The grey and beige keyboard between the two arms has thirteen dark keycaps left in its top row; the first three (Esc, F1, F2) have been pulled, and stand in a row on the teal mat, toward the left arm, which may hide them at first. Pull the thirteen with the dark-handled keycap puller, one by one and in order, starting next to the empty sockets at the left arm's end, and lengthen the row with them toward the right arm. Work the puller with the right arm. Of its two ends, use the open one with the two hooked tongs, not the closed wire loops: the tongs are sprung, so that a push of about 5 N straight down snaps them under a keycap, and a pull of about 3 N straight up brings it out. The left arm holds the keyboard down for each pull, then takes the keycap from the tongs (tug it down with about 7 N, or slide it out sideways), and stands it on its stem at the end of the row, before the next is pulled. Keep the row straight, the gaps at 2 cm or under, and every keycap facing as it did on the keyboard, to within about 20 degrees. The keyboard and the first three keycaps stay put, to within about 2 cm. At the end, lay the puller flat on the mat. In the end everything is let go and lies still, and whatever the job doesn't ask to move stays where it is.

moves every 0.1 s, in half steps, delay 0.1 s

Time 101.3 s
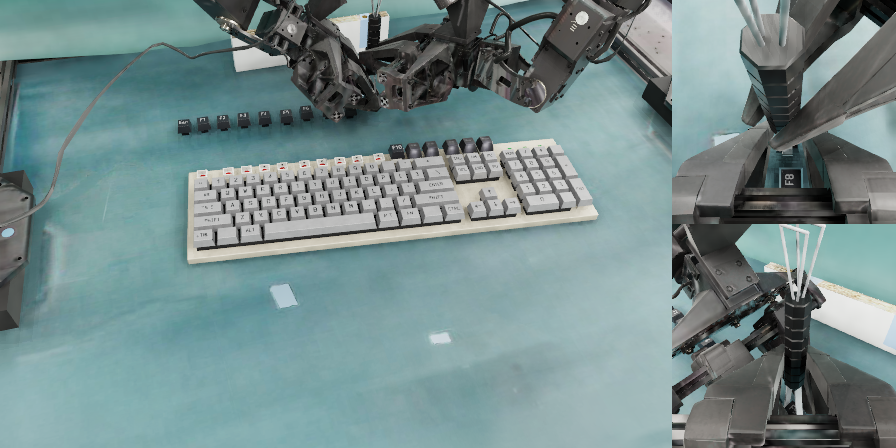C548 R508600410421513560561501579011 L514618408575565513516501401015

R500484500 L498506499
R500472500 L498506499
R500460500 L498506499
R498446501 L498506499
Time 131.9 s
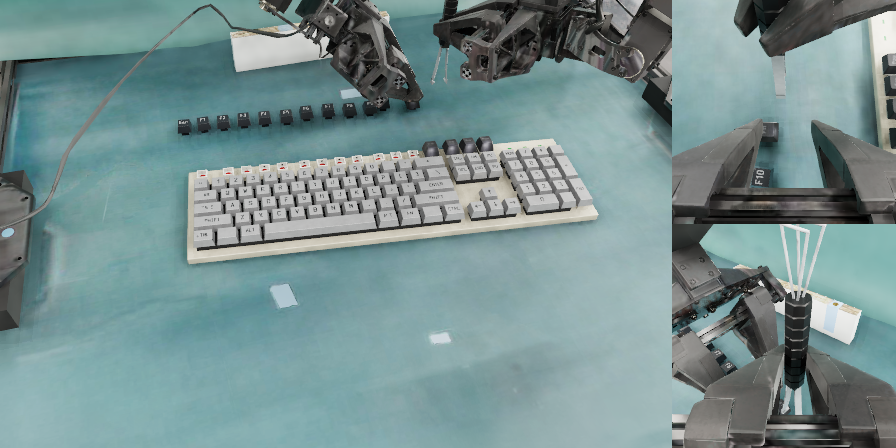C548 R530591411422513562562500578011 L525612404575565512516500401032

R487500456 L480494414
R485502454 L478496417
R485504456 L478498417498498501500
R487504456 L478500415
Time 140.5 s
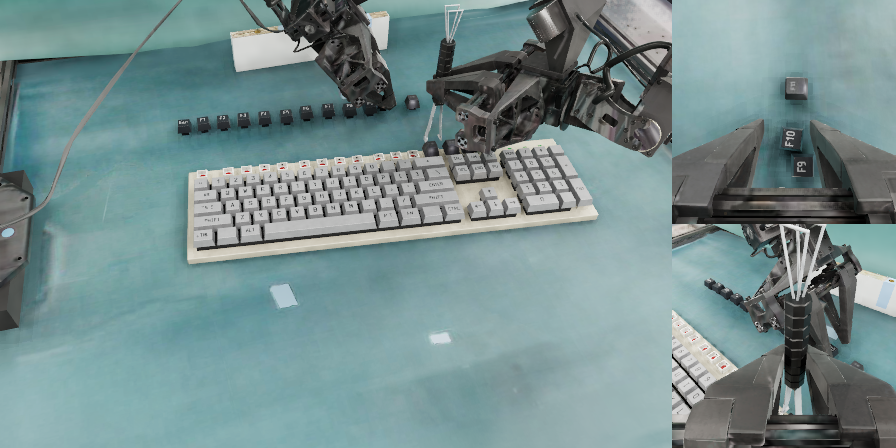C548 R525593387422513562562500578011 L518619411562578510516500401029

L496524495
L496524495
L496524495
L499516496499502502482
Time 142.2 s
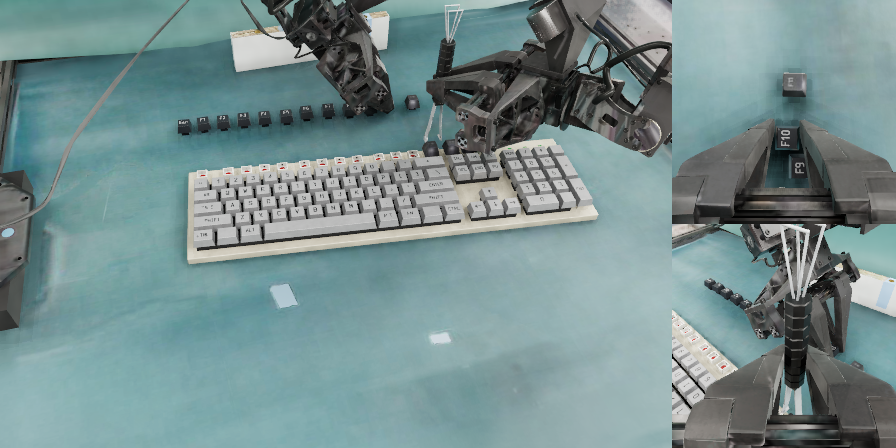C548 R525593387422513562562500578011 L518621410561579510516500401015

L516494491
L517492493
L511492501
L505494505
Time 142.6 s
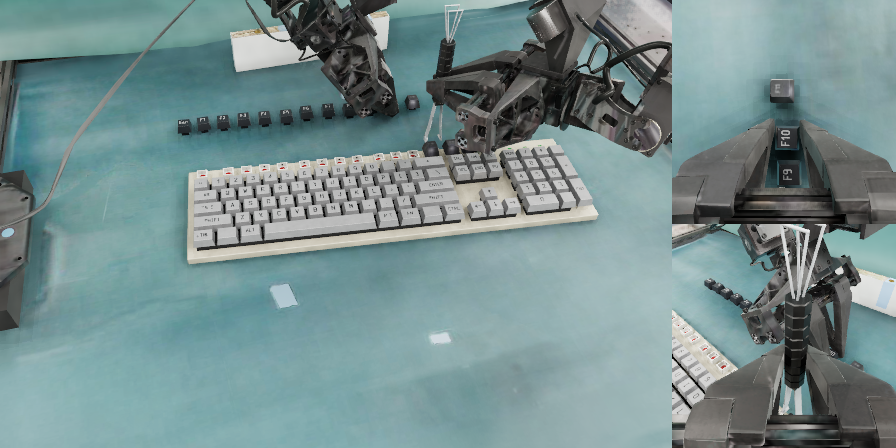C548 R525593387422513562562500578011 L520621408561579509515500401015

L506494507
L506494507
L504494505
L501496504
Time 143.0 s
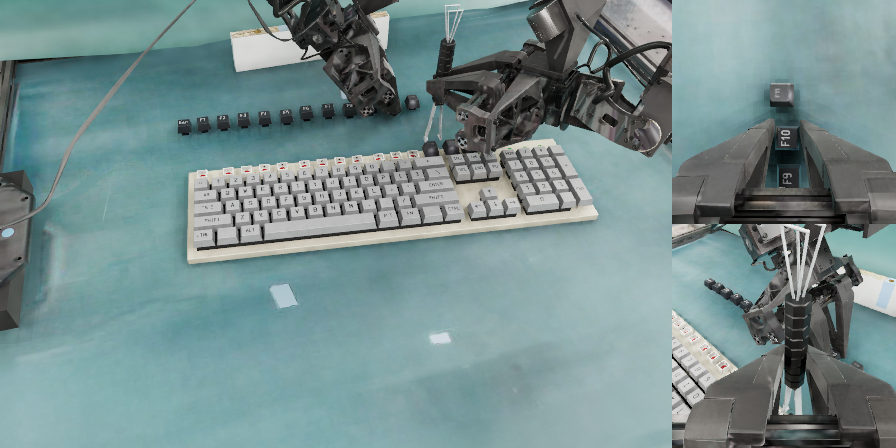C548 R525593387422513562562500578011 L520621409561579509515500401015

hold
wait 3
L499504502
L501506502
L500508500
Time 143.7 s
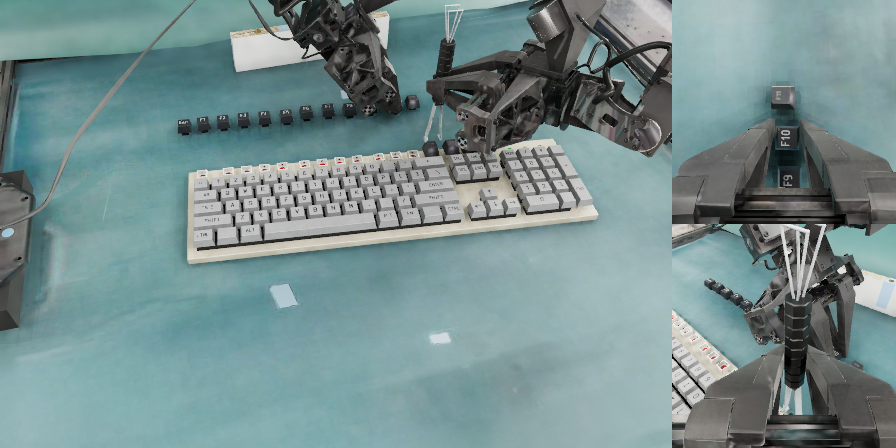C548 R525593387422513562562500578011 L521621409561578509515500401015

L498508501
L498506501
L498506501
L498506501501500502518
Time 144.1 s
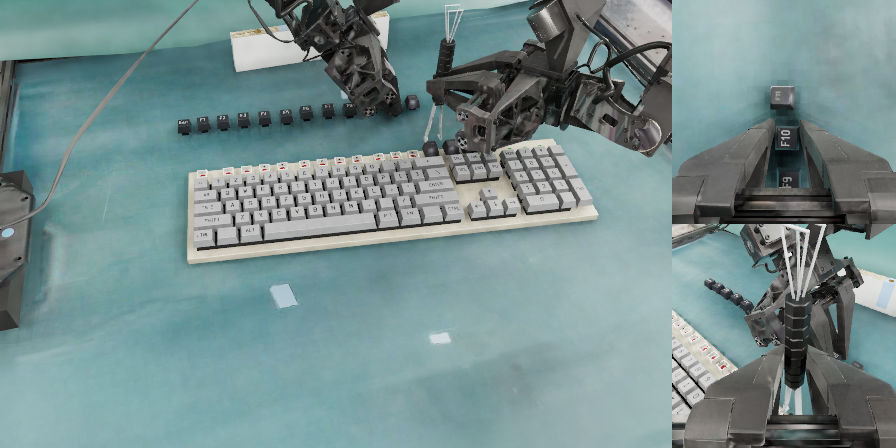C548 R525593387422513562562500578011 L521621409562578509516499401015

L498506501501500502518
L498504501501500502511
hold
hold
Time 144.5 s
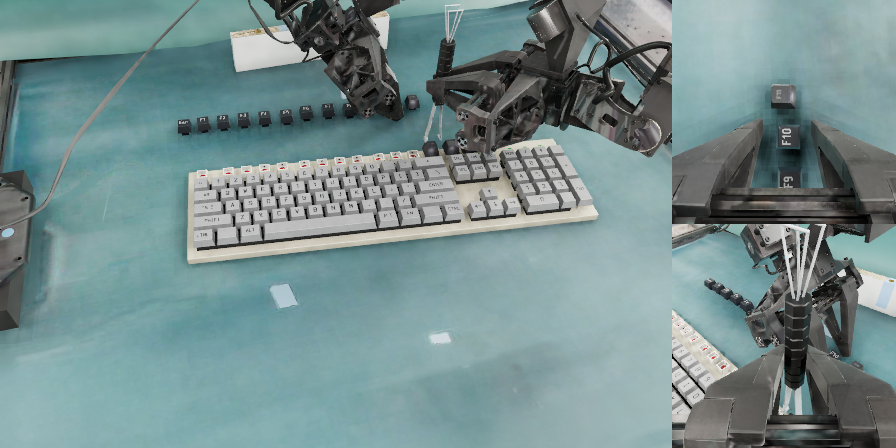C548 R525593387422513562562500578011 L521622409561579509516500401032

hold
hold
hold
L498464499
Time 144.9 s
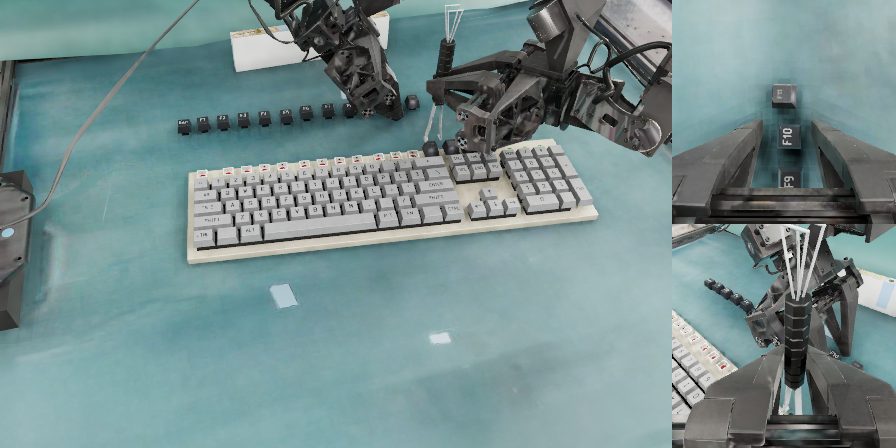C548 R525593387422513562562500578011 L520622409561579510516500401032

L493428498
L495422468502502493500
L496432443505504488500
L498462442504502491500
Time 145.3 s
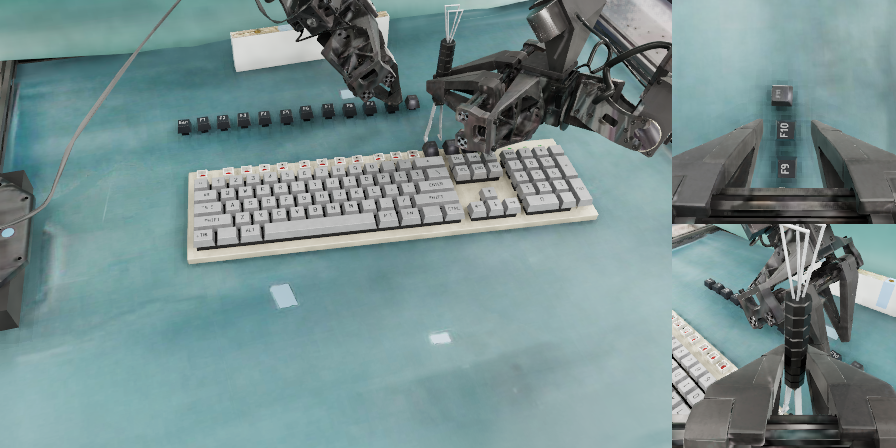C548 R525593387422513562562500578011 L519614407561578510517499401032

L501476431504502491500
L499482423503502489500
L496484435501500489500
L496486428501500487500
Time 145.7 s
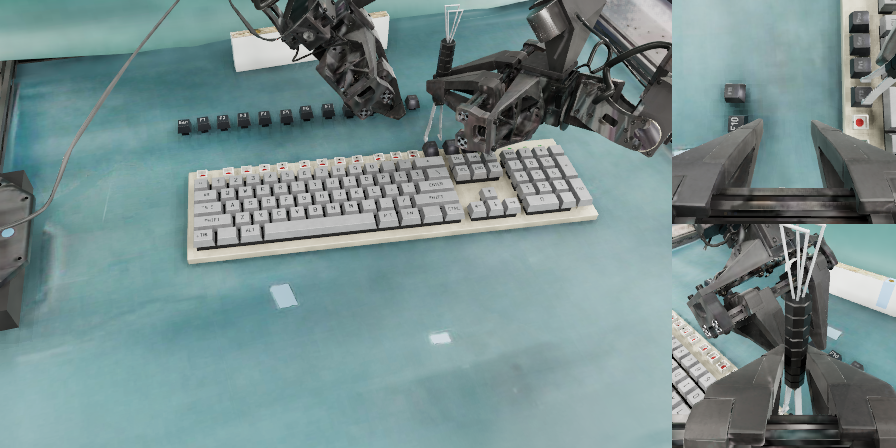C548 R525593387422513562562500578011 L519612396566575510515500401032

L495486423501500487500
L494488435497496490500
L497488430495496489500
L496488451498498492500
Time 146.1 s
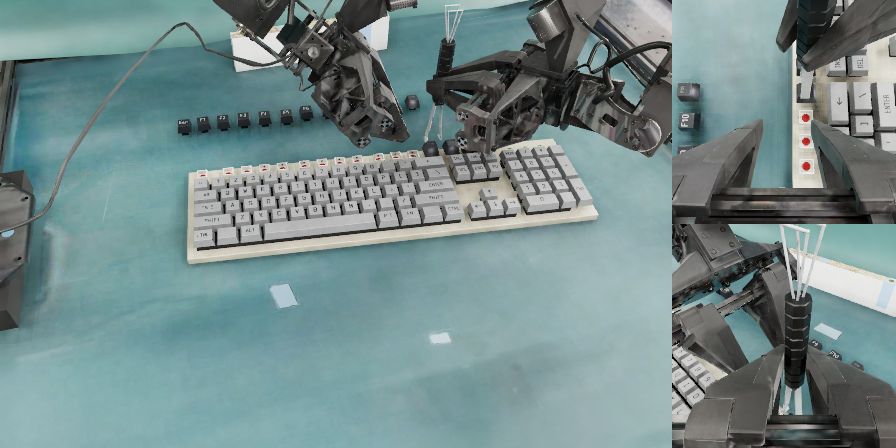C548 R525593387422513562562500578011 L519611385570570511514502401032

L496490441497498490500
L495490447497498490500
L495496437497498490500
L497500438496498493500
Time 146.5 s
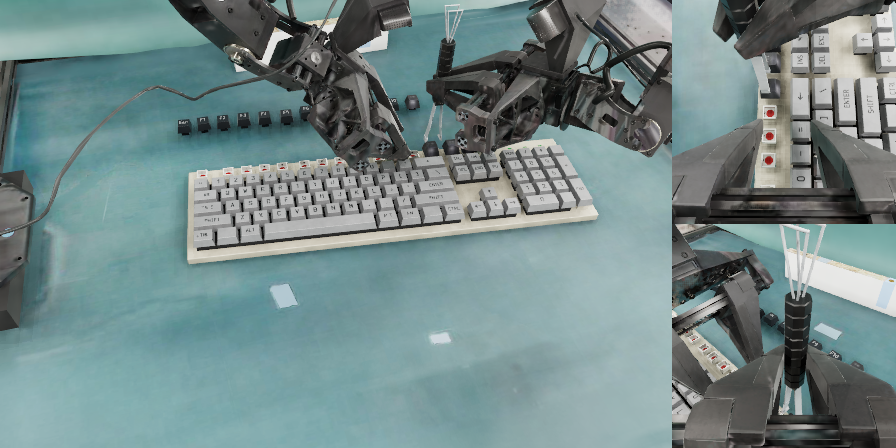C548 R525593387422513562562500578011 L519610377573568512515502401032

L497500445496498493500
L497500453496498495500
L498496463
L498502478
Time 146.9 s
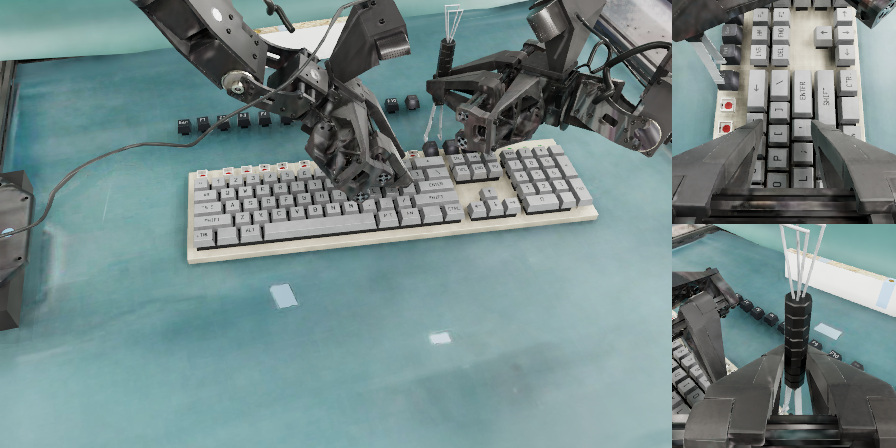C548 R525593387422513562562500578011 L519612368574567512516501401032

L497506488
L496508495
L495514497
L493522496
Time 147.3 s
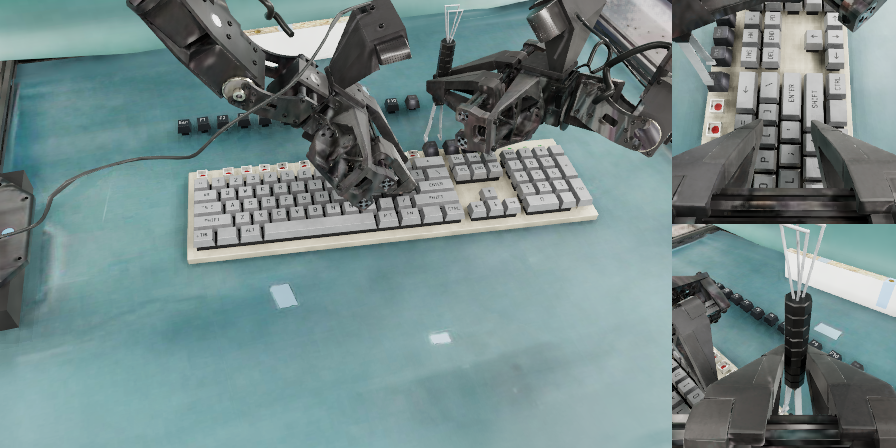C548 R525593387422513562562500578011 L520612367575565512517500401032

L491526498
L489526499
L490520501
L490514501
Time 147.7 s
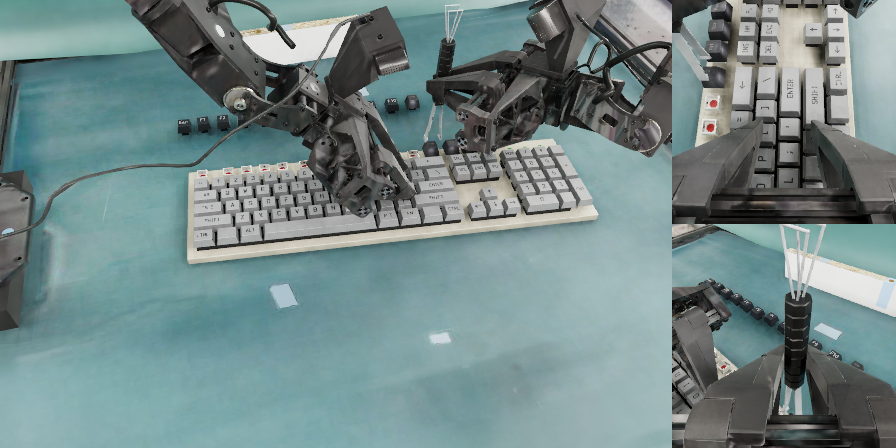C548 R525593387422513562562500578011 L520614366575565512516500401032

L492510500
L492510500
L492510500
L489512499
L492512500
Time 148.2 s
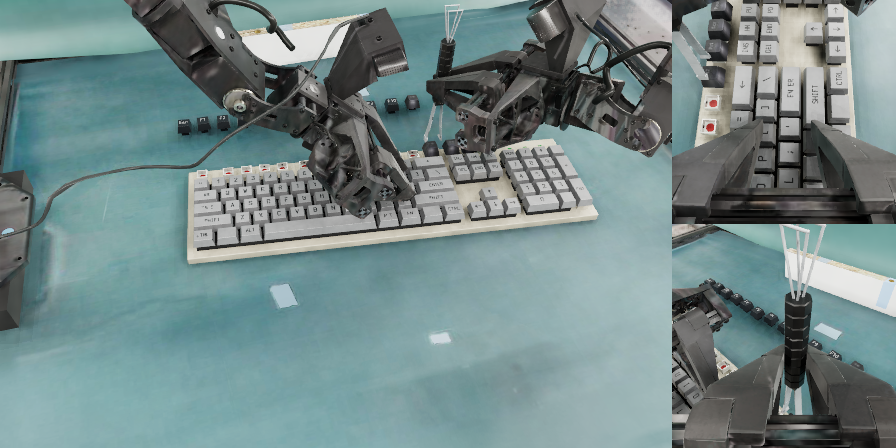C548 R525593387422513562562500578011 L519614366575565512516500401032

L492510500
L494508500
L494508502
L494508502
L494510500
L494508502
L494508502
L494508502
L494508502
R499504498 L494508502
R498508499 L494508502
R499516498 L494508502
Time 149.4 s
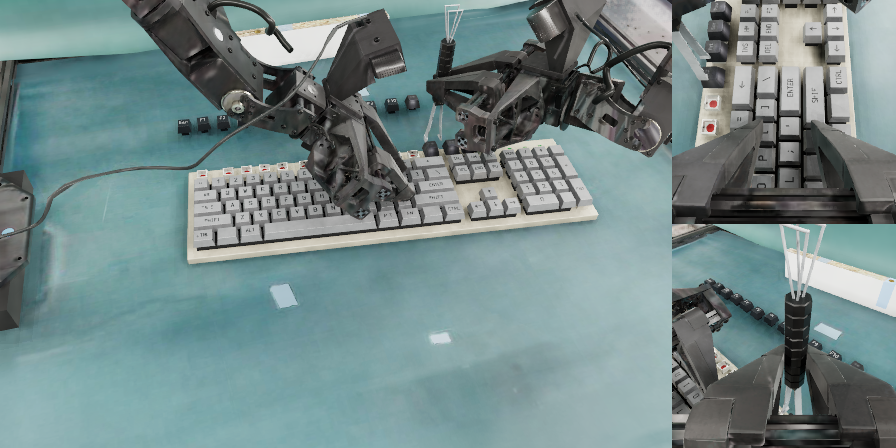C548 R525593387422513562562500578011 L519614366576564512515500401032

R498520499 L494508502
R498522499 L494508502
R497526497 L494508502
R497528497 L494508502
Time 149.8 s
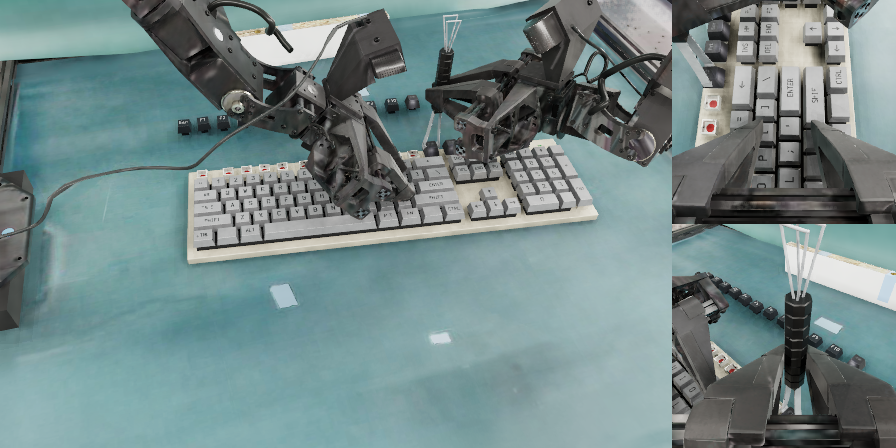C548 R525596387422513562562500578011 L519614366576564512515500401032

R499532498 L494508502
R499522498 L494508502
R499512498 L494508502
R499496498 L494508502
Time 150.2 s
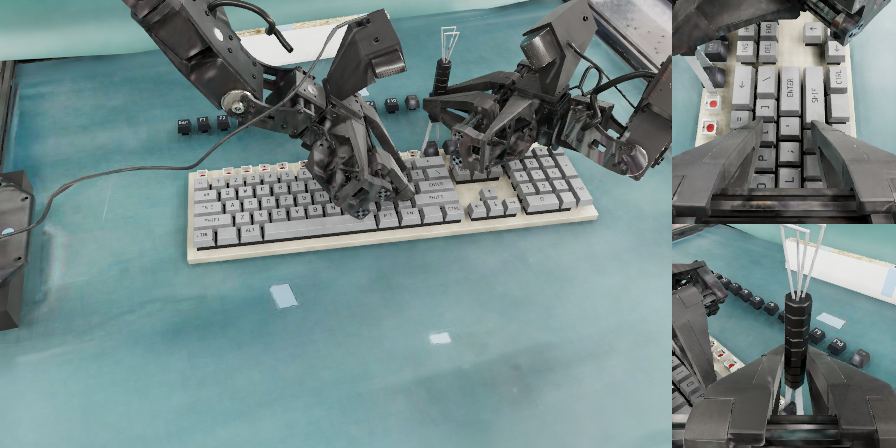C548 R525599387422512562562500578011 L519614366576564512515500401032

R499478498 L494508502
R499460498 L494508502
R499444498 L494508502
R504450505 L494498502
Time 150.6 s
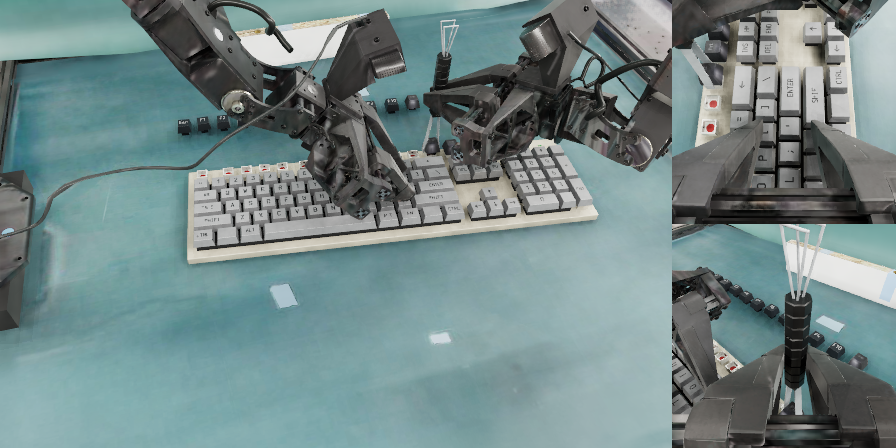C548 R525595386422513562562499578011 L519614366576564512515500401032

R506462513 L494488502
R513482540 L495466505
R520494561 L501446510
R521504575 L511448538
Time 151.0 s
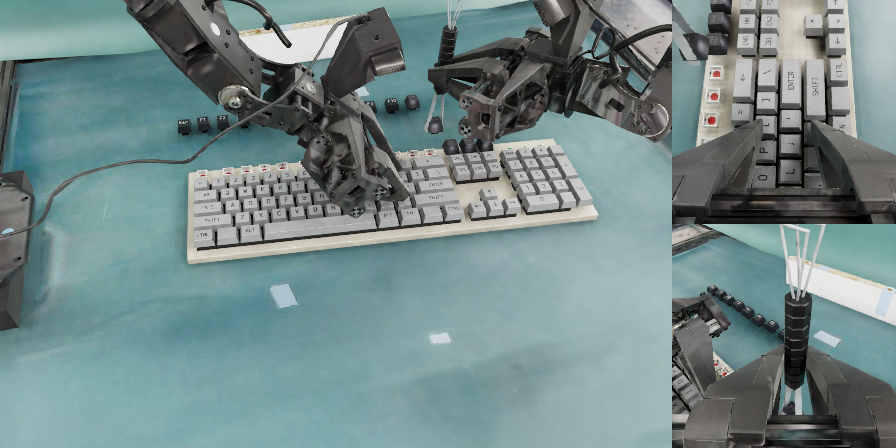C548 R526590389422513561561500579011 L518614367573567511515500401032

R522506577 L523454566504502493500
R516506558 L527462565506502492500
R513508554 L529470571506502492500
R510510557 L532478570505504495500
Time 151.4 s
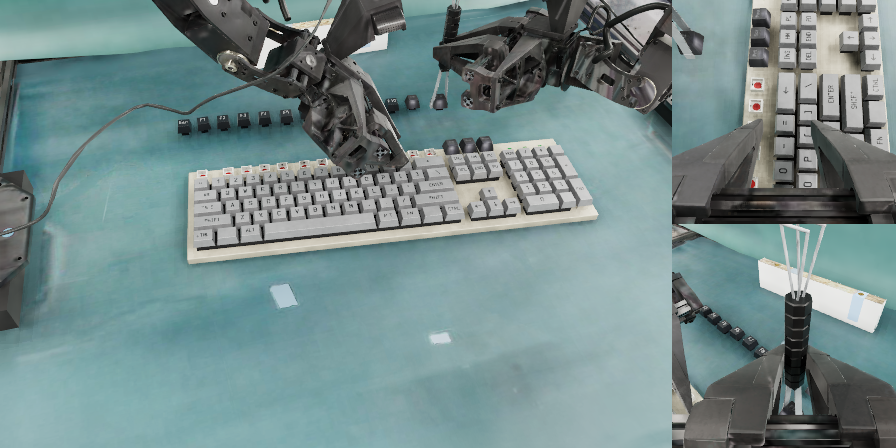C548 R528591400422513562562500578011 L518610376573567512517499401032

R509508554 L531478564503504495500
R510510557 L527482571505502495500
R510512555 L530484575505502495500
R509512547 L529486565505502495500
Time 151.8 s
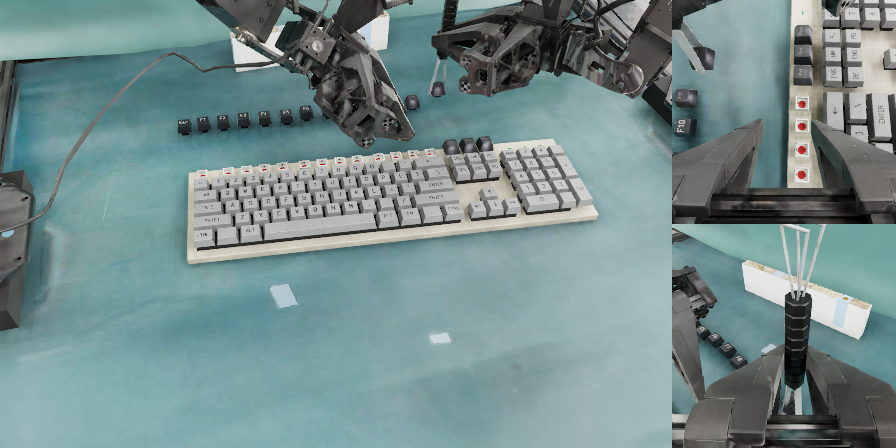C548 R529592409422512561562500579011 L521610387573567511516499401032

R507520531 L527490567505502495500
R503526512 L529494565503502495500
R503526503 L528494561
R503518503 L523488545
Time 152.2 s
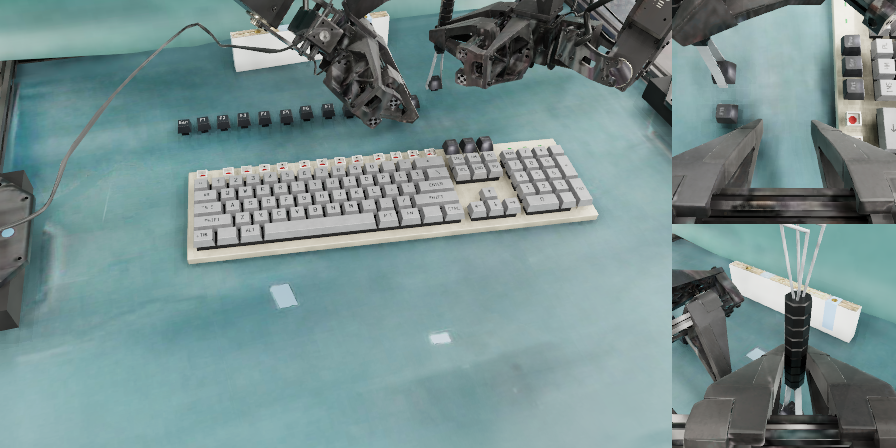C548 R529594414422512561562501579011 L523613398573567511516499401032

R503516503 L521486538505500495500
R501516502 L524484533505500495500
R501516502 L521484531503500495500
R499514502 L521480529502500493500
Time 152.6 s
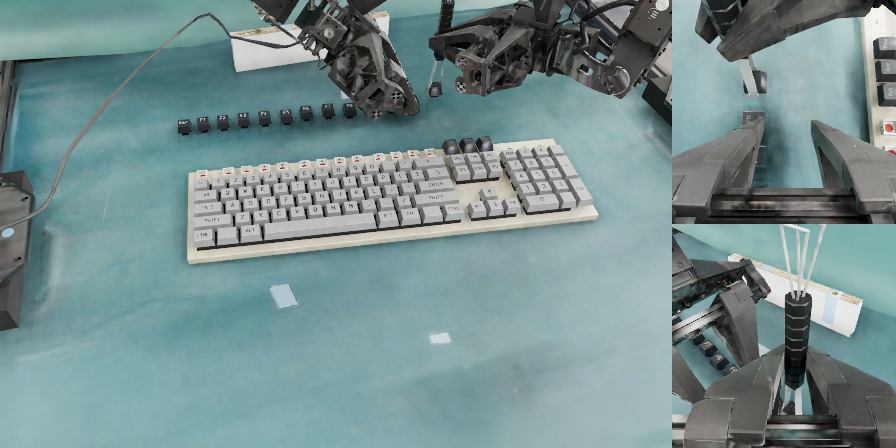C548 R529597414422513561562500579011 L525615404573567511515500401032

R499512502 L518480528502500493500
R499510502 L518480526502498493500
R499510502 L519478524503498495500
R499508502 L520478526503498495500
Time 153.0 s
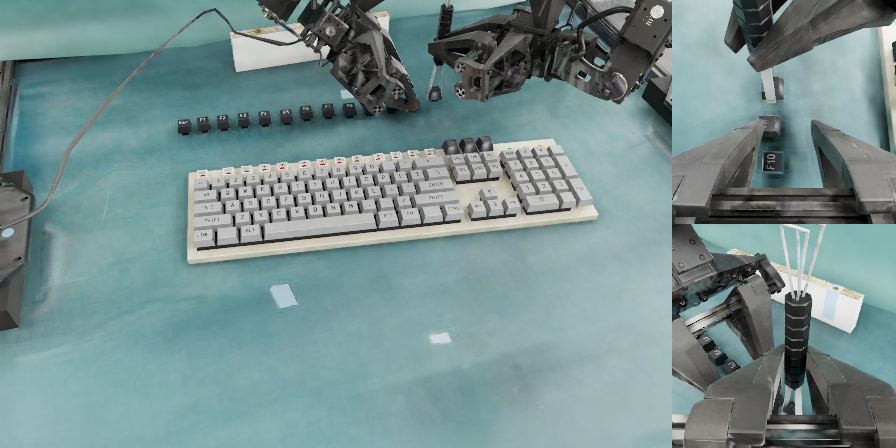C548 R529598414422513561561500579011 L525616407573567511515499401032

R499508502 L519478524502500493500
R499506502 L516476518502500493500
R499506502 L514474513502498493500
R499504502 L515472510505498495500
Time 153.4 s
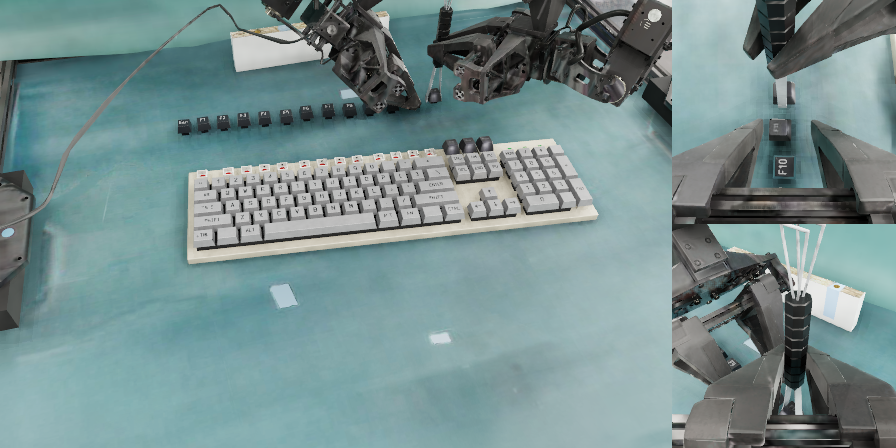C548 R529599414422513561561499579011 L526617409573567511515499401032

R501504502 L516474506503500495500
L516472506505500495500
L514476504503500495500
L509482502
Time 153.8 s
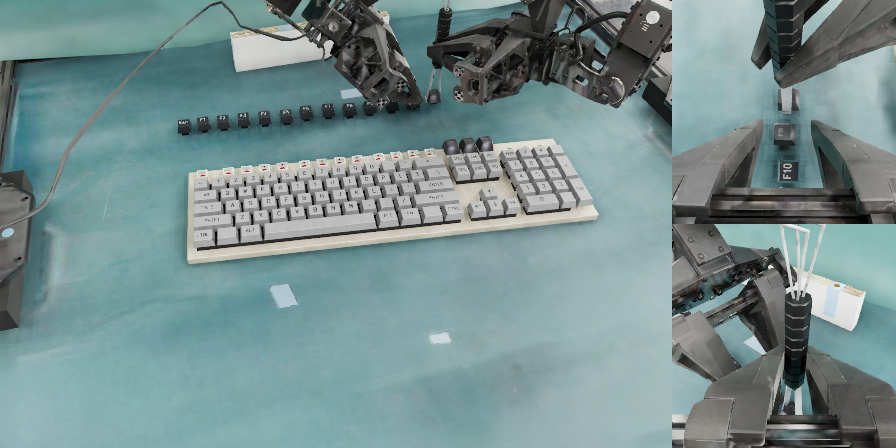C548 R529599414422513561562500579011 L527616410574567511516499401032

L507484502
L504486501
L504488501
L504488499
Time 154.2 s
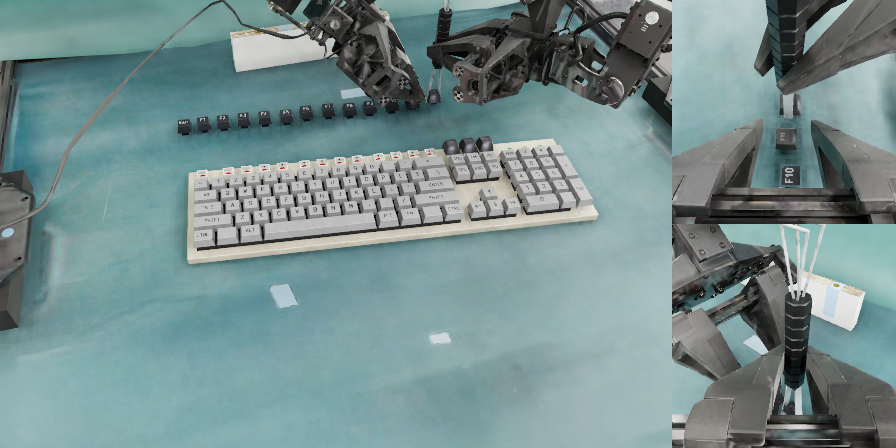C548 R529599414422513561562500579011 L527615410574566512516500401032

L504492499
L502496499
hold
hold
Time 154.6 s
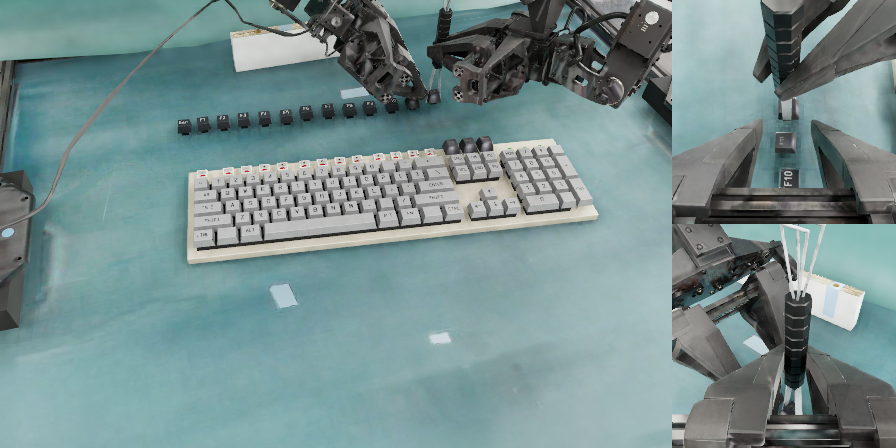C548 R529599414422513561562500579011 L528614410574566512516500401032

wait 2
L513512502
L528524504
L532538503
L527552501
L515546500
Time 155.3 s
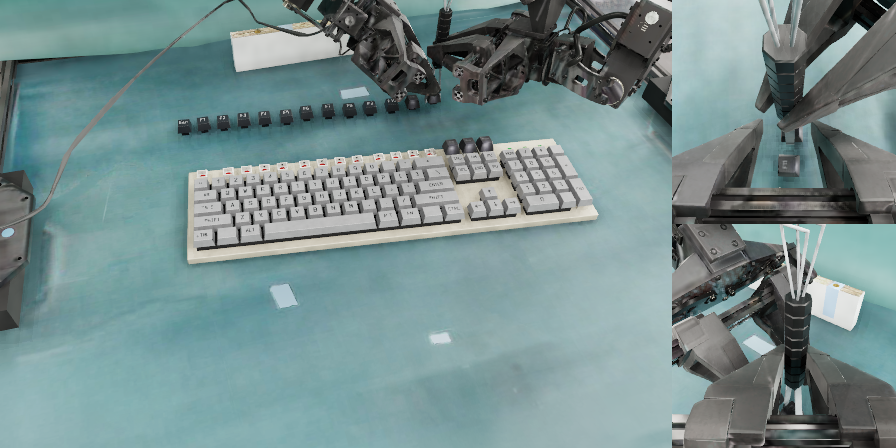C548 R529599414422513561562500579011 L533614412576564513516501401032

L506538500
L499532498497500505495
L497530497497500505495
L495530497
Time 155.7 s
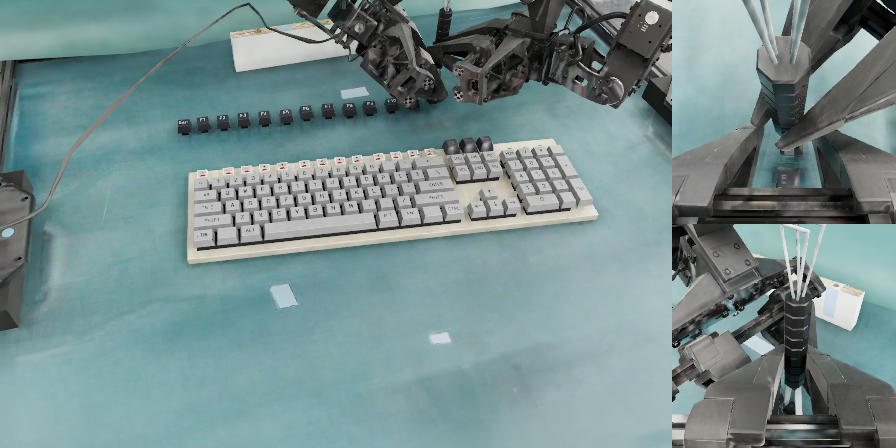C548 R529599414422513561562500579011 L535616412576564513516501401029

L496528495
L495526497
L495528497
L497520497499500502481
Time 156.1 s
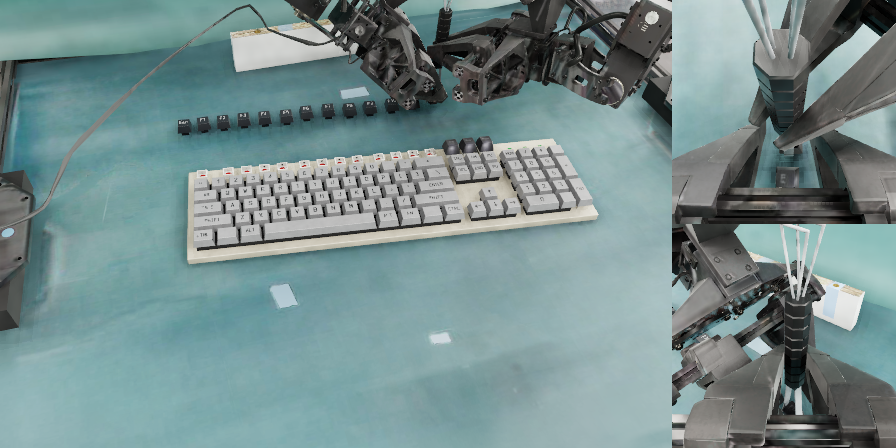C548 R529599414422513561562500579011 L535617412575565513516501401027

L498514499498500501481
L498508499500500500491
L498506499500502500494
L498504499501500502494
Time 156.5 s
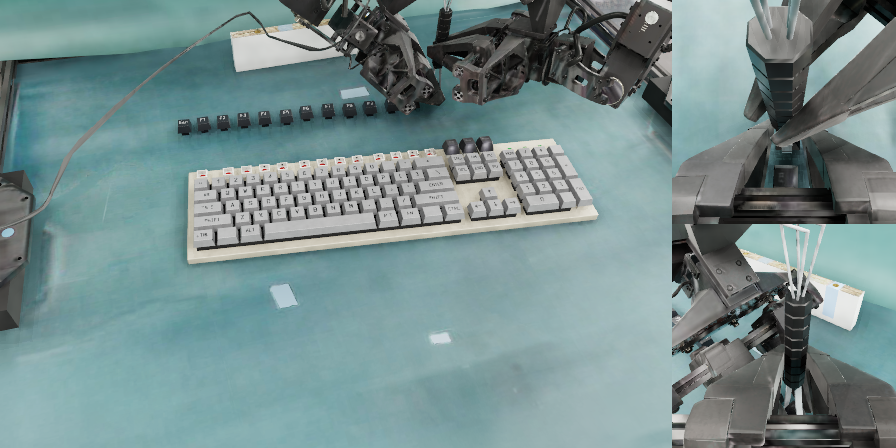C548 R529599414422513561562500579011 L535618412575565513516500401016

L498504499501500502493
R500488500 L498506499
R498472501 L498506499
R500460500 L499506498
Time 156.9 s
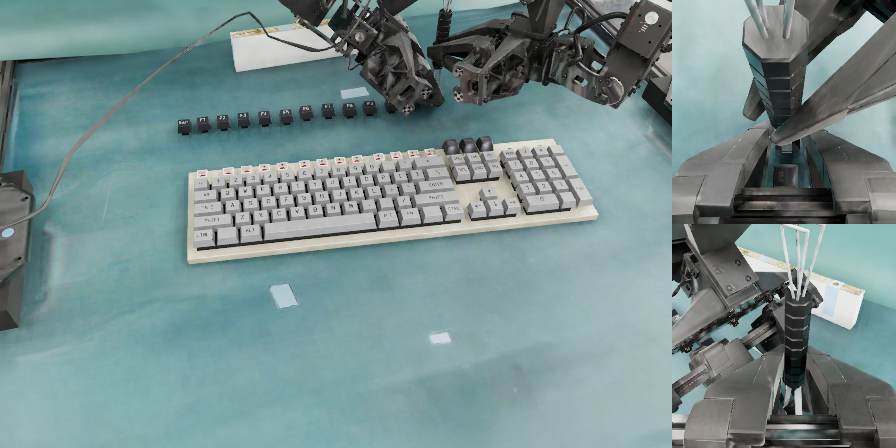C548 R529600414422514561562499579011 L534619411575565512516500401016

R500450500 L498508501
R505460503 L499508502
R509474504 L499506502
R524484505 L499506502
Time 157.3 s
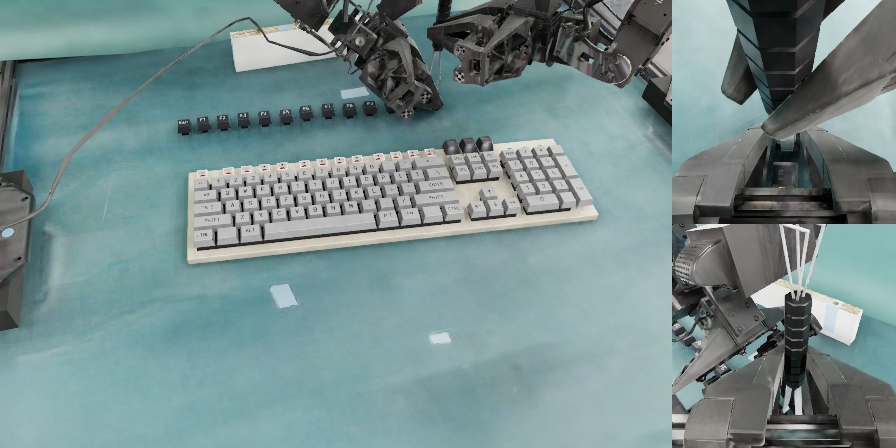C548 R528593414422512561562501579011 L534620411575565512516500401016

R538490508 L501506502
R533494505 L498508501
R521494502 L498508501
R516496498 L499510498498502501518
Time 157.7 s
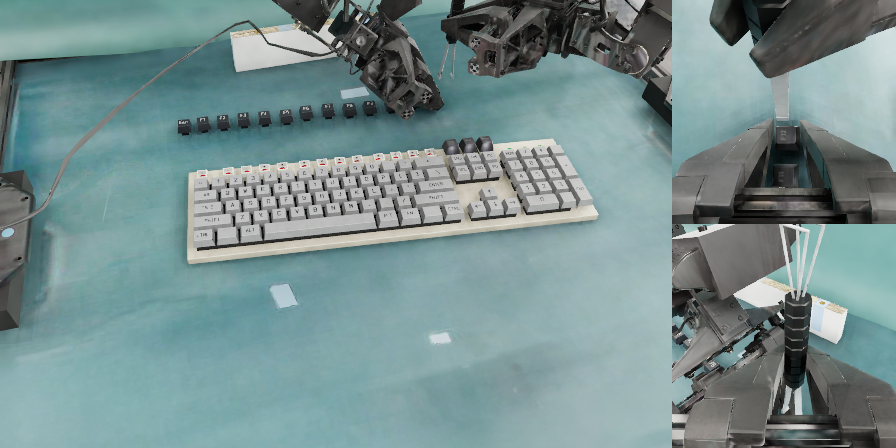C548 R533591415423513562562500578011 L534620412575565513516500401016

R515496494 L499508498500502500518
R514496492 L498504501500500500511
R515496494 L497500505
R513496494 L494472500
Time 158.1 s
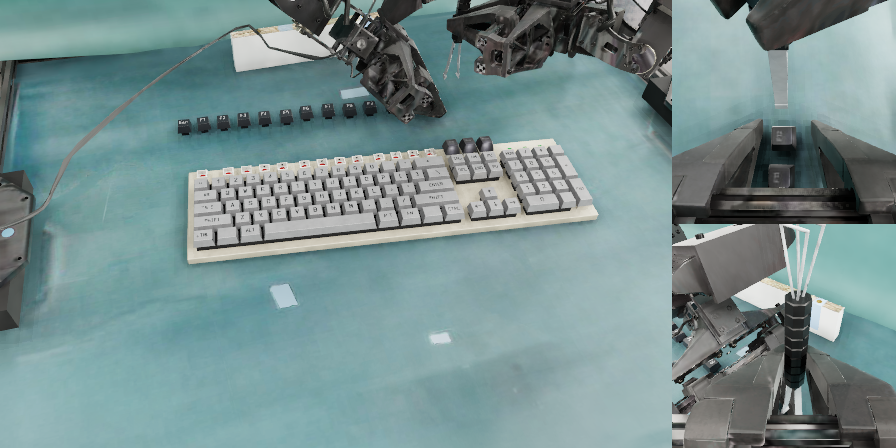C548 R534591414423513562562500578011 L535621411575565512515500401032

R513498496 L491442496
R510498497 L491428496
R504498484 L494428471505502496500
R500498471 L494446441505502496500
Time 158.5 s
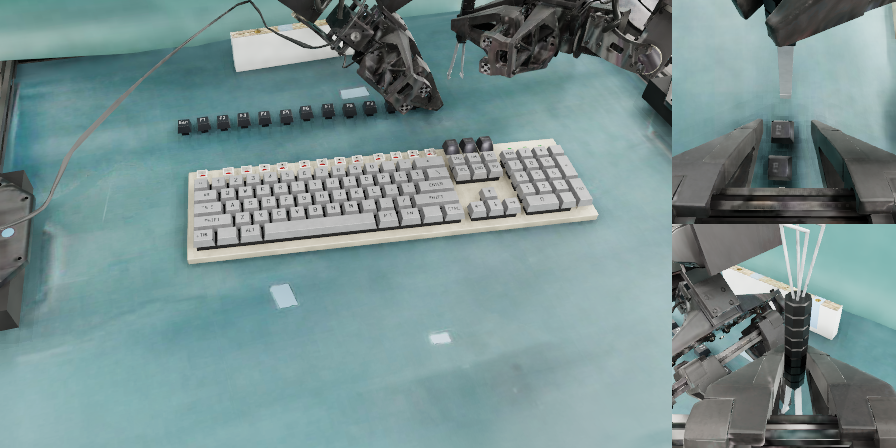C548 R535591414423513562563500578011 L533617410573567512517499401032

R498498463 L495458423
R492496457 L499464411
R491498455 L496468412
R491500453 L493470417
